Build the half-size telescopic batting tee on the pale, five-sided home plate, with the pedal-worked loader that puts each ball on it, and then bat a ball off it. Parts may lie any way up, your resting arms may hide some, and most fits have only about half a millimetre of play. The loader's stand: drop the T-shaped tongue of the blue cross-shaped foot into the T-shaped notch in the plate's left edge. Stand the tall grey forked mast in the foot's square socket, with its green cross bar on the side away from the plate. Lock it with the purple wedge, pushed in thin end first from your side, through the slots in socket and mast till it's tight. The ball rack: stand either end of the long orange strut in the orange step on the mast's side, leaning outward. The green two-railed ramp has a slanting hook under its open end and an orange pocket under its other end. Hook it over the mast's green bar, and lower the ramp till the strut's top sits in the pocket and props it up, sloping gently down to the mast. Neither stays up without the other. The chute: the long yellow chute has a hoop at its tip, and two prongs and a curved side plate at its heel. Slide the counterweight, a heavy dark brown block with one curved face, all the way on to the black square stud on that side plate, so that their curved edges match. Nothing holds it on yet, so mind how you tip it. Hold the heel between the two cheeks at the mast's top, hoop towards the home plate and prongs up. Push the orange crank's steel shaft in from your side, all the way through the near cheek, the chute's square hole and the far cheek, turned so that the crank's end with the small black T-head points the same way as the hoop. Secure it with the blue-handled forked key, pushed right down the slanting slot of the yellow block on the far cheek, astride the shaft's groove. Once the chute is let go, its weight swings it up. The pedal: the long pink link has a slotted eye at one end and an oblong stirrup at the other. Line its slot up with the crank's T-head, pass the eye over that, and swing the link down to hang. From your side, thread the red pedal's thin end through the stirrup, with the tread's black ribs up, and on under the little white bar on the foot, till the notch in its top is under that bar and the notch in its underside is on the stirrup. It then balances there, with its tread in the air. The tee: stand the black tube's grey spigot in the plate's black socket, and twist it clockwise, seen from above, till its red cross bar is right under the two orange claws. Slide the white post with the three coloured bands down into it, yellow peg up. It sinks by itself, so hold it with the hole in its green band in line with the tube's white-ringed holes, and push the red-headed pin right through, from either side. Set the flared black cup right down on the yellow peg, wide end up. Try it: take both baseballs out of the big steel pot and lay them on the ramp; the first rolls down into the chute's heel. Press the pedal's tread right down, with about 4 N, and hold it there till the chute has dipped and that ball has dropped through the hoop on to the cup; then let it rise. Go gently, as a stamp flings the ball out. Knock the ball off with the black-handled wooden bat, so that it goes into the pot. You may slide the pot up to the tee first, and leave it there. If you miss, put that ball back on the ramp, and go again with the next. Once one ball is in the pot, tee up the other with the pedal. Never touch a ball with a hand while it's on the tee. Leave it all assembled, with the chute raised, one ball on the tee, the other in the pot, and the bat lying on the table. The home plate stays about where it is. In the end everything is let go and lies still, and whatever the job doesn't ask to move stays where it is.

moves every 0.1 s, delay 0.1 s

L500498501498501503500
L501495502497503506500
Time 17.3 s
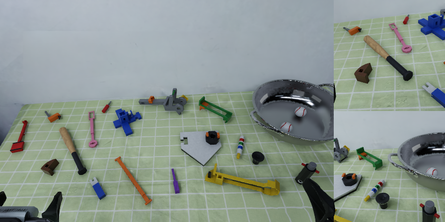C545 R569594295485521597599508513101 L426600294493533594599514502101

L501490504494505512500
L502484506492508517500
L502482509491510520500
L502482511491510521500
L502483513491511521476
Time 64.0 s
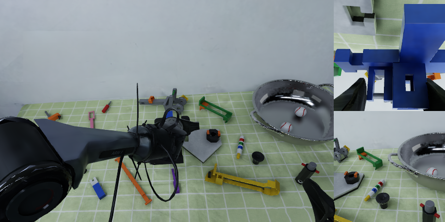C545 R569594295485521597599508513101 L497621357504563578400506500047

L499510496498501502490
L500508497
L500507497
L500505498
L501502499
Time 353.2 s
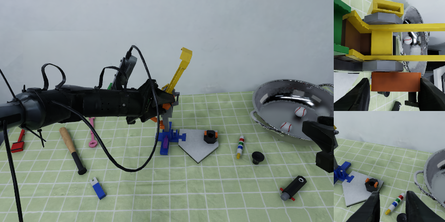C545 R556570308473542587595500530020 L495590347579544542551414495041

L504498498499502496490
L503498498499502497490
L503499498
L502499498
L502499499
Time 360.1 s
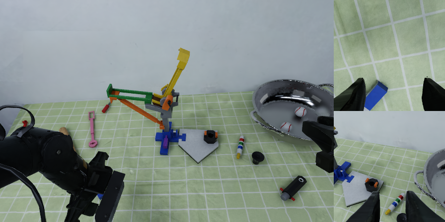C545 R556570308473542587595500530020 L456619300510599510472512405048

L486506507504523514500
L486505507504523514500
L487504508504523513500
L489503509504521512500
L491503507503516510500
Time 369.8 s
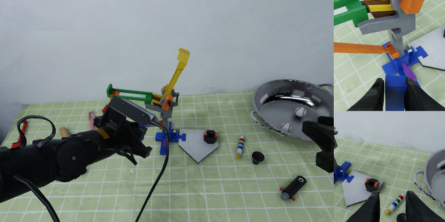C545 R556570308473542587595500530020 L478597334538558573584512447017

L500468510504487477490
L499468509504487477490
L499468509504487476490
L498468508504487477490
L496468507504487477490
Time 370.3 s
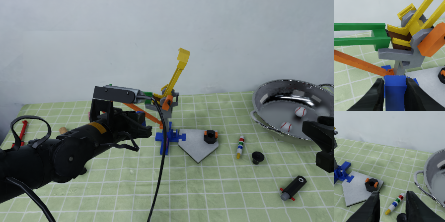C545 R556570308473542587595500530020 L477589338538546580592487464017

L495468507504487476490
L494468507504488476490
L493468506504488476490
L492468506504488476490
L491468506505488476490
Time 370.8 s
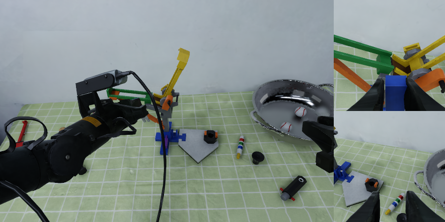C545 R556570308473542587595500530020 L475581340534535587590460481017

L490468505505488475490
L494471511505490479490
L497475518504493483490
L503480529504496490490
L507487537503498495490
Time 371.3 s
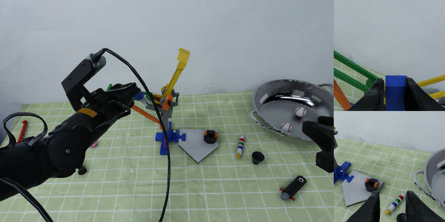C545 R556570308473542587595500530020 L474574344530525592578439491017

L508490539504499498490
L507492534503500499490
L506492527
L506494521
L507497516
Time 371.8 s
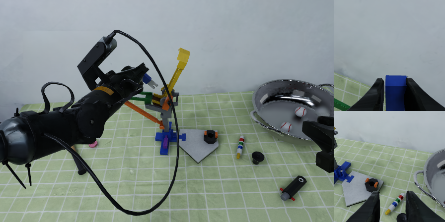C545 R556570308473542587595500530020 L477573358529523593575435492017

L506498513
L504497509
L504496505503500500490
L505496502504500500490
L505496502504500500490
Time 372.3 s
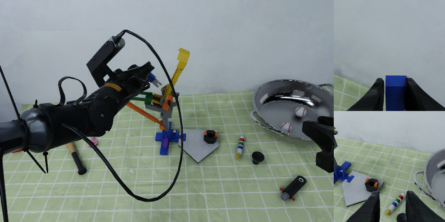C545 R556570308473542587595500530020 L479576364529524593576435493017

L505494501504500499490
L505495500503500499490
L505495499503500499490
L504493500503500499490
L502492500503500499490
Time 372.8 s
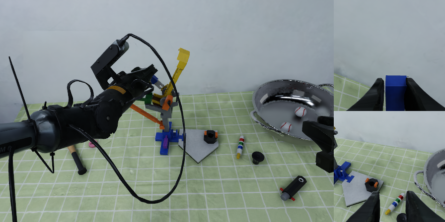C545 R556570308473542587595500530020 L481578364529524593576435493017

L501491500503500500490
L501491500503500500490
L501490500504500500490
L501490500504500500490
L501491500503500499490
L501494499
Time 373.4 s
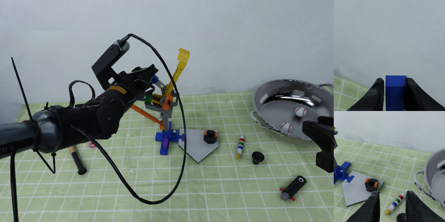C545 R556570308473542587595500530020 L481577364529523593576435492017

L500495499
L500496499
L500497499
L500498499
hold
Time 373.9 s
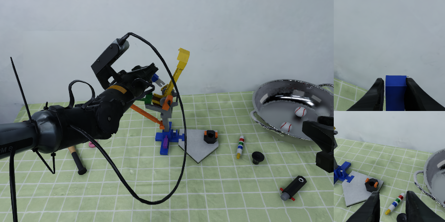C545 R556570308473542587595500530020 L481576364529521593576435491017

hold
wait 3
L500502499
L499503497
L500504497
L501505498
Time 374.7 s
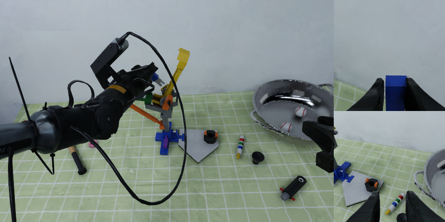C545 R556570308473542587595500530020 L481576364529521593575435491017

L501504499
L500504499
L499505499
L499505500
L499504500
L500504500
L500503500
L500503500
L500502500
L500502500
L500502500
hold
L500503500
L500504500
L501504500
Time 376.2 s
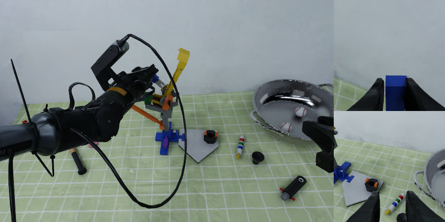C545 R556570308473542587595500530020 L481577363529521593575435491017

L501502500
L502501500
L502501500
L502502500
L502502500
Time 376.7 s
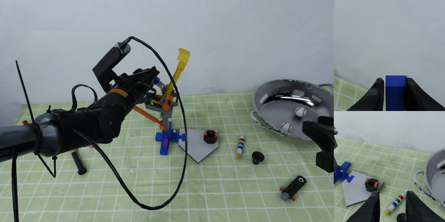C545 R556570308473542587595500530020 L482578363529521593576435491017

L503504500
L504505499
L504506499
L504506499
L503506500
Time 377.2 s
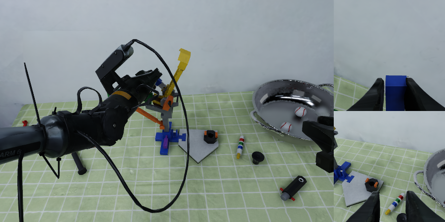C545 R556570308473542587595500530020 L483579363529520593575435490017

L503505500
L503505500
L504505499
L504505499
L503505499
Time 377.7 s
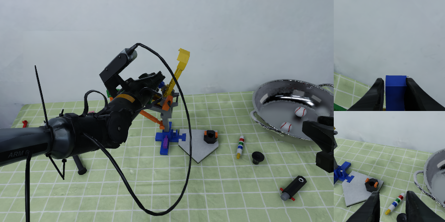C545 R556570308473542587595500530020 L485581363530521593575435491017

L503505500
L503506500
L502505500
L501503500
hold
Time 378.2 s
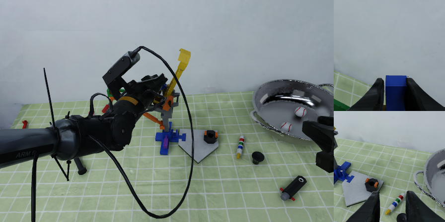C545 R556570308473542587595500530020 L486582363530520593575435491017

hold
L501502500
L501502499
L502503499
L502503500
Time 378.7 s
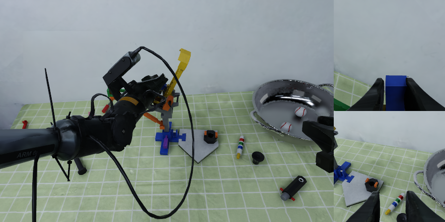C545 R556570308473542587595500530020 L486582363529520594575435491017

L501503500
L501503499
L501503499
L501503499
L501503499
L501503499
L501503499
L501502500
L501502500
L501502500
L501502500
L501502500
L501502500
L501502500
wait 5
L500501499500500501514
L500501499500500501512
L500501499499500500509
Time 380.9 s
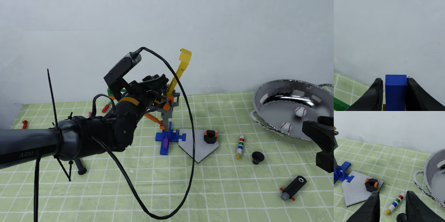C545 R556570308473542587595500530020 L487584363529521593576435491024

L497494501
L496490502503498499500
L496490502503499499500
L497490502503499499500
L498491501
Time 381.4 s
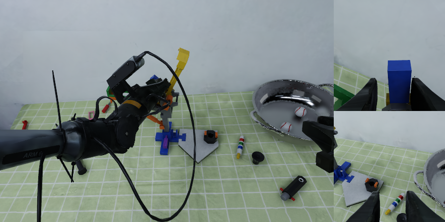C545 R556570308473542587595500530020 L487586362529523593576436492028

L499492501
L499494501
L499497501
hold
hold
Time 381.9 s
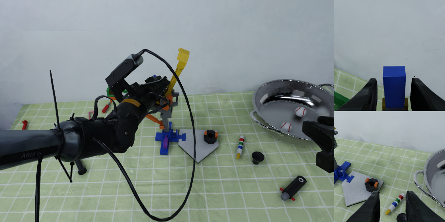C545 R556570308473542587595500530020 L487584362529521593576436491028

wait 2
L497497498
L494494496
L489490490
L485490485
L483492476
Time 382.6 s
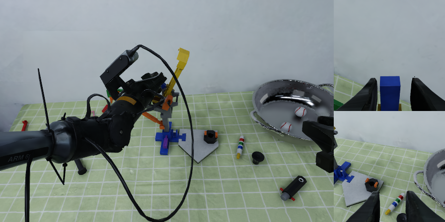C545 R556570308473542587595500530020 L485579361529518594575435490028

L482493471497500502500
L483495465497501502500
L484497461497500502500
L490501470497500501500
L493497476496502501500
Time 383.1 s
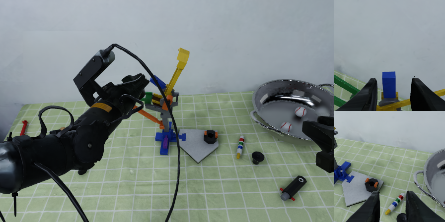C545 R556570308473542587595500530020 L478573350528518594575435489028

L495491480496503501500
L492479500495505502512
L488471520494505504512
L482477531492503506506
L478486531491501508500
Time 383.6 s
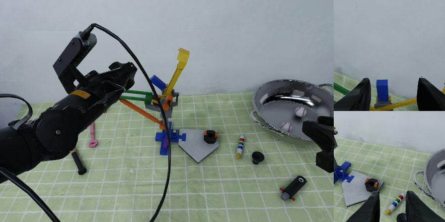C545 R556570308473542587595500530020 L472562348531520593575435489039

L475499531490499509500
L483507522491499508500
L481512520491499509500
L476516521489498510500
L469518524487496510500
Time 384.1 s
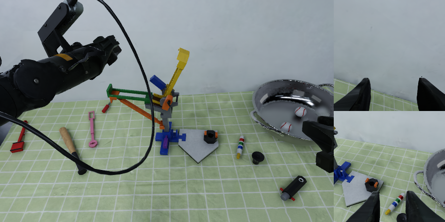C545 R556570308473542587595500530020 L463559359527531591582442496039

L467523523486495509500
L466527522485495509500
L466529520485496509500
L467533517484496509500
L468535515484497509500
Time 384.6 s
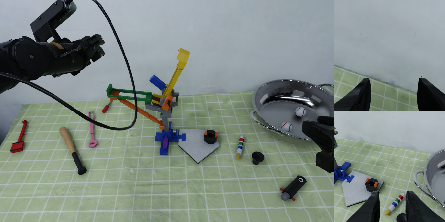C545 R556570308473542587595500530020 L449566369515548586588453511039

L469536514483497509500
L471539511482497508500
L472541509482498508500
L475539506483498507500
L477540504483498507500
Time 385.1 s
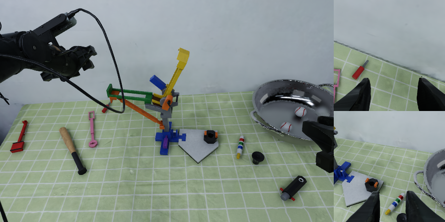C545 R556570308473542587595500530020 L436579374505566575591467523039

L478542503482499507500
L482536501484499506500
L483539499483499505500
L484542497482500505500
L488534497485500504500
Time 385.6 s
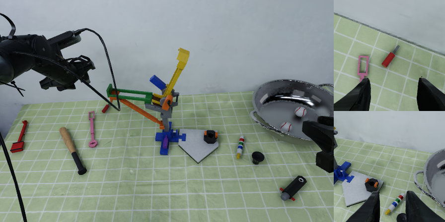C545 R556570308473542587595500530020 L429593376498580560593480530039

L489537494484501504500
L490538494483502505500
L491533494486502504500
L493532492486502504500
L495528492487502503500
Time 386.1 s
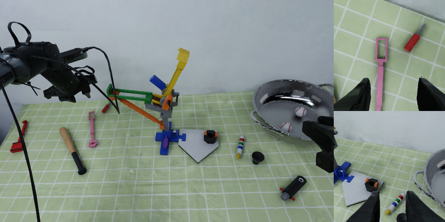C545 R556570308473542587595500530020 L425606375494590544594491532039

L496526492488502503500
L497524492489502503500
L497521493490501502500
L499517494492501502500
L500515493492502502500
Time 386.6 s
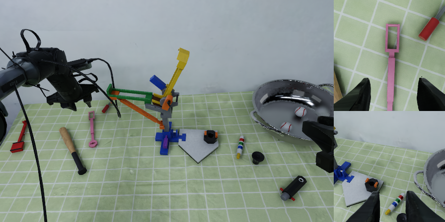C545 R556570308473542587595500530020 L423614373492594534595497531039

L500514493493502502500
L501514493493502501500
L501514494493502501500
L502512494494502501500
L502509495495502501500
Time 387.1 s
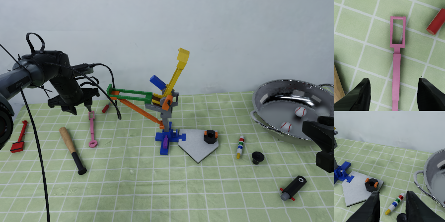C545 R556570308473542587595500530020 L423617372491595529595500531039

L502506495496501501500
L502505495496501500500
L502505495496501500500
L502505496496501500500
L502505496
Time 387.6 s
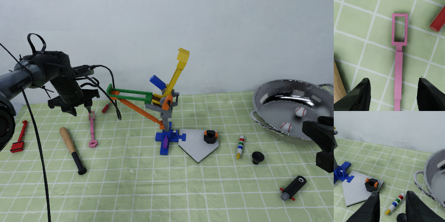C545 R556570308473542587595500530020 L422618372490596527595501530040

L502503498
L502501499
hold
hold
hold
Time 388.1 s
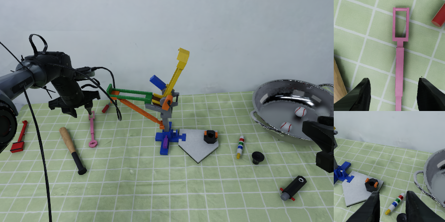C545 R556570308473542587595500530020 L423619371490596524595502530040

hold
L501508502500500500492
L501515504500501499492
L502524507501501499495
L502527509
L502526508
L502521506501500498500
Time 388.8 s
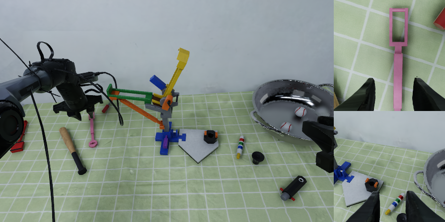C545 R556570308473542587595500530020 L423626373491597524596502528032

L501517505
L501514504
L500512504
L500511504
L500510504
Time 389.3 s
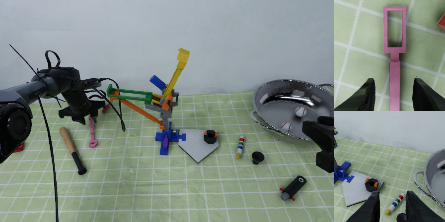C545 R556570308473542587595500530020 L423632374492597524596501528032

L500508504
L500508504
L500507504
L500504504
L500502504
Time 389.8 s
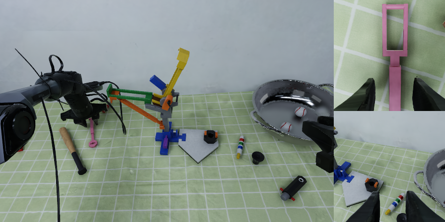C545 R556570308473542587595500530020 L423636375492597523596502528032

L500500503
L500500503
L500500503
L500500503
L500500502
hold
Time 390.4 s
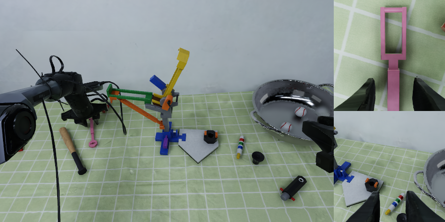C545 R556570308473542587595500530020 L424636375492597525596501528032

hold
hold
hold
hold
L500500499500500500468
L500500500500500500468
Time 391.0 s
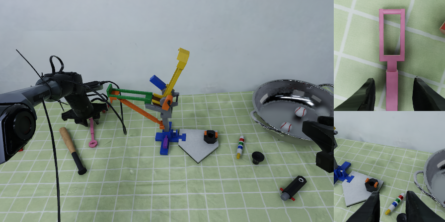C545 R556570308473542587595500530020 L424636376492597525596500528024

L500500500500500500483
L500499500500500500491
L500499500500500500491
L500499500500500500491
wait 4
R498497503503498498500 L499494498
R497493507507497497500 L498488496
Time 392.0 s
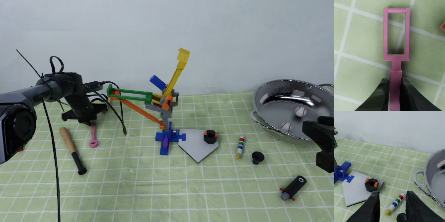C545 R556570308473542587595500530020 L424636375492597525596500528009

R491488512513494493500 L497478487
R487485515517492491500 L495470479
R485488514516491490514 L495472469
R484491511515491490514 L495477462
R483493509513491490507 L497483458
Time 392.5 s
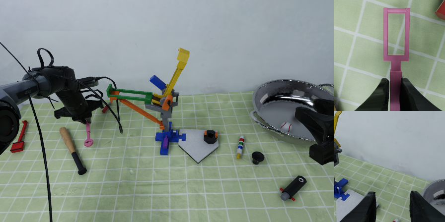C545 R553564312468527591592486536030 L423627369492596525596500528009

R482495506512490491500 L498485459
R482496504511490491500 L498485461
R481497503511490492500 L498485461
R486499503508492493500 L498489472
R485500501508492493500 L498489471
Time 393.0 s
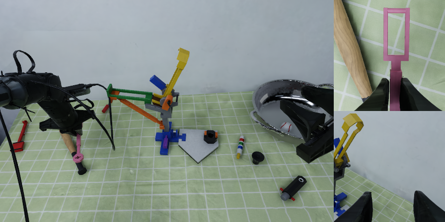C545 R546560314460515590585470543034 L424621351493597524596500528009

R482501499508491493500 L498488467
R480501498509489492500 L498487461
R484502498507492494500 L498490471
R483503497506491494500 L498490471
R481504495506490494500 L499489468
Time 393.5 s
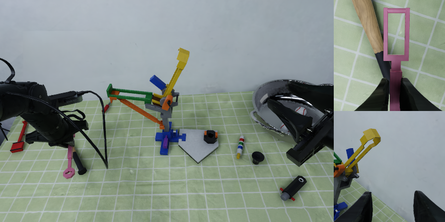C545 R540557313451508587577458548034 L424616337493597525596500528009

R478504493508488493500 L499487461
R482505495506490495500 L499490471
R479506491506488495500 L510493473499499495491
R476507488508486494500 L521494473499498491491
R479507489506488495500 L522496476499498491491
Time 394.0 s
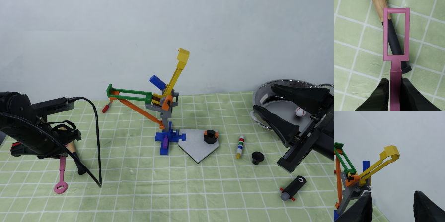C545 R533557310439502579566447553034 L425611325495596527596497529009

R479508487506487495500 L529497482499497489491
R478509485506486494500 L537497486499497486491
R477510483507485494500 L540497488499497484491
R478512481506485495500 L542496487498496482491
R479512479506484495500 L544495487498496482491
